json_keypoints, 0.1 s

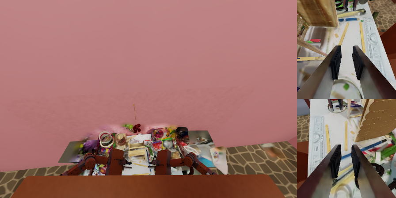R 284 -21 46, 14 70 -70, 98 -18 1, 18. L 283 129 45, 6 -71 -70, -100 -8 1, 19. Base. Camera 55 1 871, 75 -1 -66, -1 -100 1
{"right": {"points": [267.8, -104.7, 130.7, 265.5, -17.5, 46.1, 302.9, -24.5, 46.5]}, "left": {"points": [275.9, 214.1, 129.9, 262.9, 127.4, 45.6, 302.2, 130.8, 45.3]}, "base": [0.0, 0.0, 0.000]}

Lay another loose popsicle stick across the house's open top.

{"right": {"points": [267.0, -102.6, 127.9, 265.1, -15.5, 43.3, 301.9, -22.4, 43.5]}, "left": {"points": [276.4, 211.9, 127.3, 263.7, 125.3, 42.9, 302.2, 128.5, 42.7]}}
